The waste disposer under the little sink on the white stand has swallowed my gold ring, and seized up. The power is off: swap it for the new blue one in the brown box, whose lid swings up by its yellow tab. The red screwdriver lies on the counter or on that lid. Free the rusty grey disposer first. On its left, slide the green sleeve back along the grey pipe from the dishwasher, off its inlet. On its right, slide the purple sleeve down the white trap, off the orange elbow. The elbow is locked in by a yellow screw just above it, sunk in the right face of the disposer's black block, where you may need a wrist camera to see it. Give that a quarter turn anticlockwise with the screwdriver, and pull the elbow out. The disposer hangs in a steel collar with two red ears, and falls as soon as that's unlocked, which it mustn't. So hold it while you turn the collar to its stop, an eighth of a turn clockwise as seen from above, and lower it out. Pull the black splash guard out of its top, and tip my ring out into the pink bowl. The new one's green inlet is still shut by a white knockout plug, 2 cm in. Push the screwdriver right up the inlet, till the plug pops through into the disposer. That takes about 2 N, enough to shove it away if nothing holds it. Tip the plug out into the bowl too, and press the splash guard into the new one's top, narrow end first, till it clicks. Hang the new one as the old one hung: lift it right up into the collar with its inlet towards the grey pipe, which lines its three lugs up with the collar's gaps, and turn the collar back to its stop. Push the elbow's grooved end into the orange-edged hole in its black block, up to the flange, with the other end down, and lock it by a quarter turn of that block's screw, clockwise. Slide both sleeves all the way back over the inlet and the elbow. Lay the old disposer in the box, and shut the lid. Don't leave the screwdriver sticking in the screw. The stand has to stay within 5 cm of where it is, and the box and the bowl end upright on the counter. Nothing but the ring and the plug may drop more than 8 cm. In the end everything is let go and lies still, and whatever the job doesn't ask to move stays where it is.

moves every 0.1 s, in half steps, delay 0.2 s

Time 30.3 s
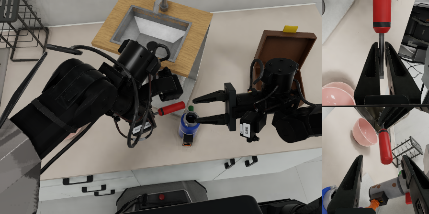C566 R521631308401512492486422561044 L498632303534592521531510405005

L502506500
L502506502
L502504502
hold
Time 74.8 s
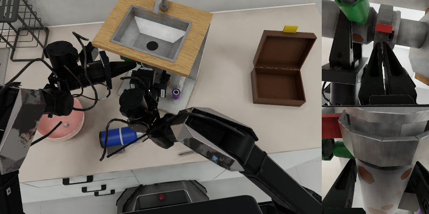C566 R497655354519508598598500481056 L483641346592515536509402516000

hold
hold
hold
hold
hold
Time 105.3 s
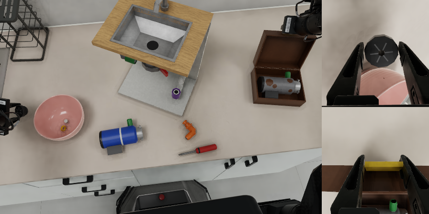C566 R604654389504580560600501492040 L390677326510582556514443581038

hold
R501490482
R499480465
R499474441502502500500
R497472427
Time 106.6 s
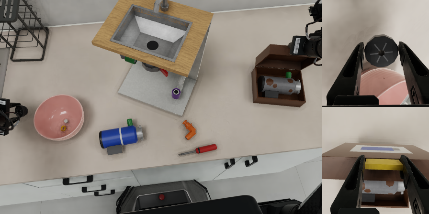C566 R603649364504577563600500493040 L390677326510582556514443581038

R492528434
R493528438
R493538440
R495548441500502502500
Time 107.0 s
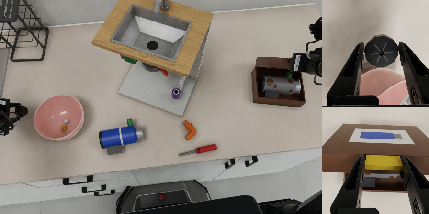C566 R602653354504577564600500493040 L390677326510582556514443581038

R494548445
R496556447494502501500
R495564453
R495568453492502501500
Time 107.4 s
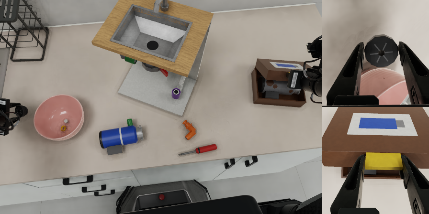C566 R601658347504574567600500493040 L390677326510582556514443581038

R495566463492500503500
R496558473493500503500
R497548479494502501500
R496538483
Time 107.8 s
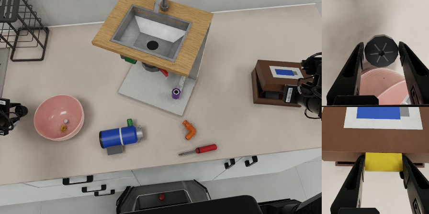C566 R601668340504575566600501493040 L390677326510582556514443581038

R496532489
R497528492
R497526492
R497522493
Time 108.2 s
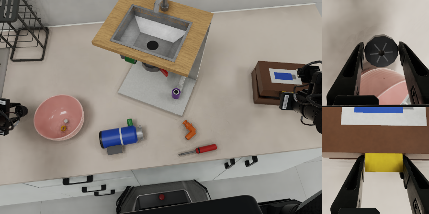C566 R601674338505576565600500492040 L390677326510582556514443581038

R497522493
R497522493
R497516495
R497510495
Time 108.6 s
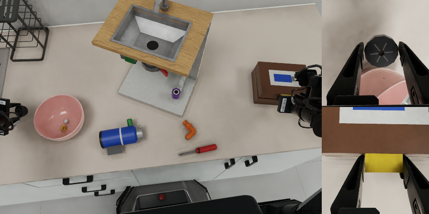C566 R600677337505576565600500492040 L390677326510582556514443581038

R496506497
R496504497
R496504497
R496504497
R496504497
R498504498
hold
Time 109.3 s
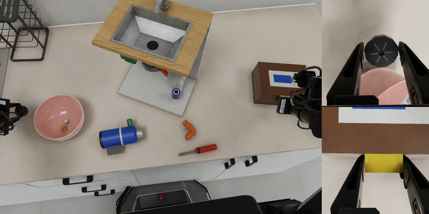C566 R600677337505576565600501492040 L390677326510582556514443581038

hold
R498502500500500500521
R498502500500500500521
R500500498500498500512
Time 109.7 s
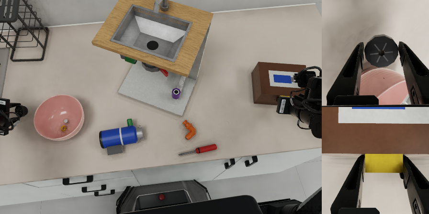C566 R600678337505576565600501491048 L390677326510582556514443581038

hold
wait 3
R498482488
R494466473
R454468467489506508500
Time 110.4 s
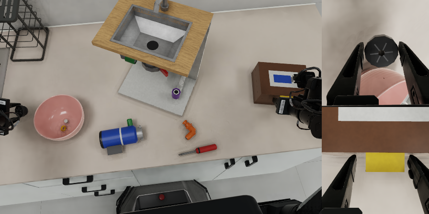C566 R600678336504577564600501492060 L390677326510582556514443581038

R418482468477512517500
R388500475471510516514
R382516479468512511514
R377520468467514503507
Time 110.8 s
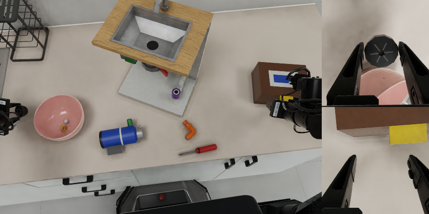C566 R587675329502586552598510481067 L390677326510582556514443581038

R379520456468514495500
R377510458477516495500
R376502462485520494500
R373498471494522497500
